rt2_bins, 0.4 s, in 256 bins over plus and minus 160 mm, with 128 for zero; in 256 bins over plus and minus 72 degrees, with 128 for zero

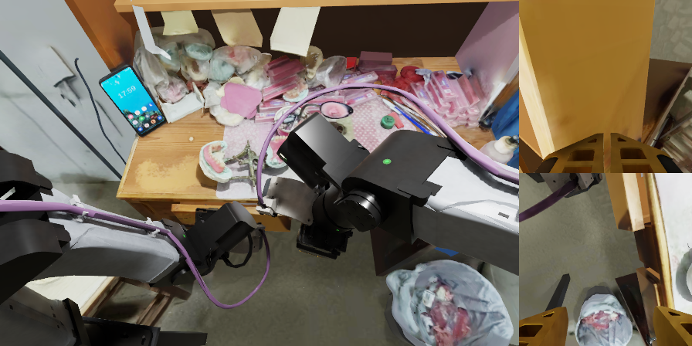R 221 -43 249, 16 19 -97, 98 -17 12, 50. L 253 149 106, 60 8 -80, -80 -1 -60, 0. Camera 56 -1 707, 48 11 -87, 12 -99 -6

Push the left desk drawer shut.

0 128 128 128 128 128 128 117 102 135 131 130 127 130 255
